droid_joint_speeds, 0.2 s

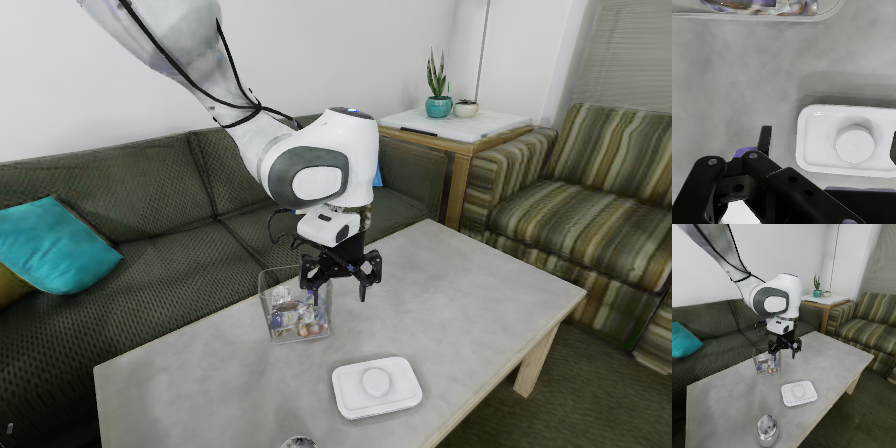R joints 15 67 -16 -83 31 143 107, 657 12 184, -5 6 -100, 81 -59 -8, 85. Camera 308 -325 616, 63 61 -48, 68 -73 -2

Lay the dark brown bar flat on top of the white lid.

[0.14, 0.01, -0.01, 0.07, -0.01, -0.10, 0.19, 0.04]
